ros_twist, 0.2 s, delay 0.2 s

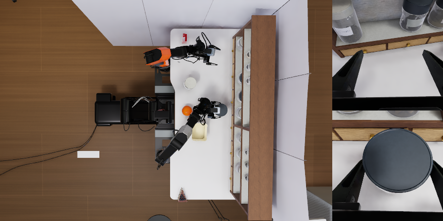R 380 17 93, 86 1 -50, 1 -100 0, 86. L 338 351 201, 92 -15 -36, -16 -99 0, 92. Camera 10 55 2001, 1 -3 -100, 100 2 1

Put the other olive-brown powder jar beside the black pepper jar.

right_twist: {linear: {x: 0.000, y: 0.004, z: 0.012}, angular: {x: 0.03, y: -0.02, z: 0.01}}
right_gripper: {position: 0.071}
left_twist: {linear: {x: 0.000, y: 0.000, z: 0.000}, angular: {x: 0.00, y: 0.00, z: 0.00}}
left_gripper: {position: 0.094}
